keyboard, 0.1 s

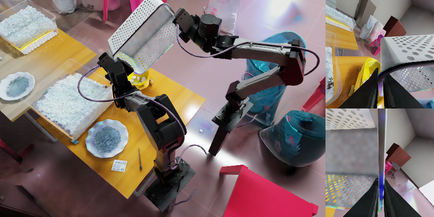R 64 596 811, -55 2 84, 67 -58 45, 8. L -192 706 684, -22 16 96, 77 -58 27, 8. Camera 961, 0 84 53, 100 0 0

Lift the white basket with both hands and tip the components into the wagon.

R> d4 r2 s6 k3 e1 l1 x8 L> d5 r2 s10 k3 e1 l1 x8
